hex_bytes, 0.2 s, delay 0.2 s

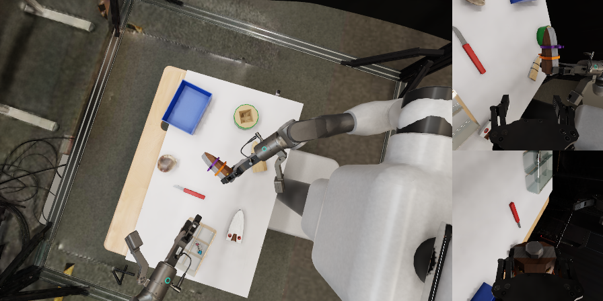R -1 760 -41, -72 48 -50, -29 -87 -41, 58. L -109 701 -177, 38 60 71, 50 -78 39, 72. Camera 927, -1 100 6, 100 1 0

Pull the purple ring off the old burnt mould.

86985D8AA88B82F63FC1F80B80E8047EF8127FF000
